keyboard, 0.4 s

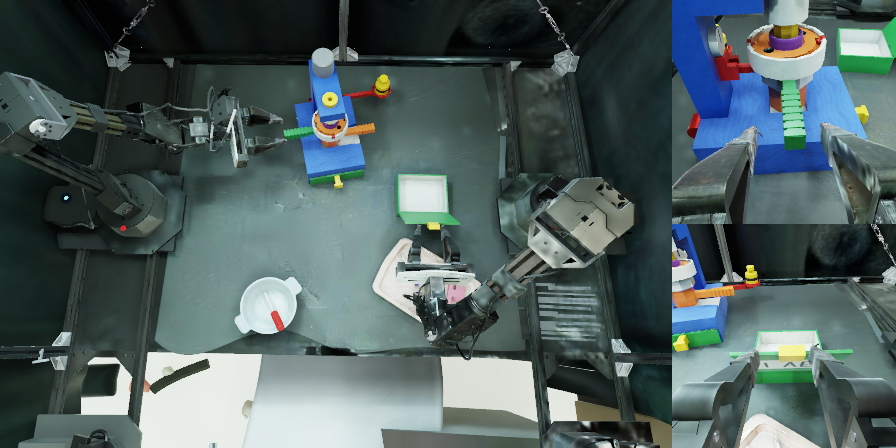R 204 855 231, 3 25 97, 100 2 -3, 41. L -115 854 453, 95 25 19, 19 1 -98, 41. Camera 983, 1 96 27, 100 -1 0

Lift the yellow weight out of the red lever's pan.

R> d4 r20 s18 k7 e2 L> x1
